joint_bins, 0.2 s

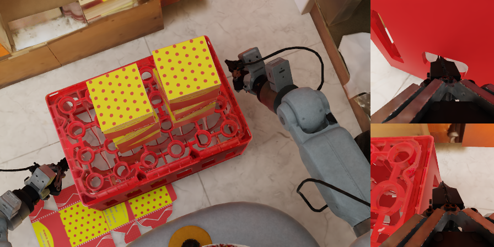R joints -70 70 27 92 21 -31 -10, 495 -251 193, 72 22 -66, 16 -98 -15, 0. L joints 48 -64 -14 -38 -5 -35 55, 433 197 87, 43 -77 -46, -89 -45 -7, 0. Camera 145 -1 1365, 20 -8 -98, -36 -93 0

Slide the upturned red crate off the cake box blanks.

129 126 124 128 131 129 132 0 123 124 130 135 131 126 126 0
